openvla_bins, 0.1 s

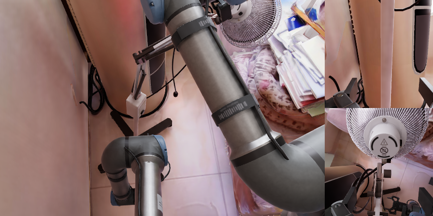R 146 -279 911, 22 25 94, 44 84 -33, 87. L -115 129 1530, -23 -87 44, 97 -18 16, 88. Camera 1867, 0 -36 -93

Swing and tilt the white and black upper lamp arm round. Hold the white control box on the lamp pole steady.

127 127 130 128 129 129 253 128 128 128 128 128 128 255
